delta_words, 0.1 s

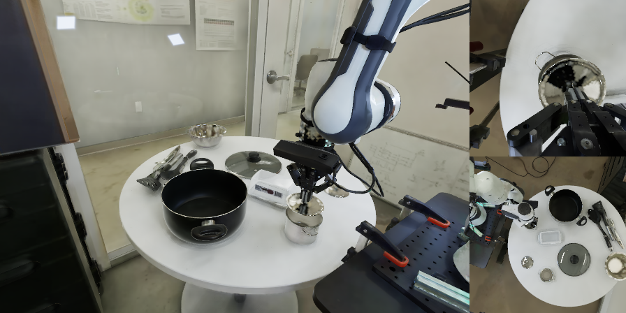R 199 379 523, 0 100 0, -76 0 65, 2. Camera 502, 1 45 89, 100 -3 0

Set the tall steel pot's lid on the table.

R right 3 up 3 near 4 tipnear 1 close 2
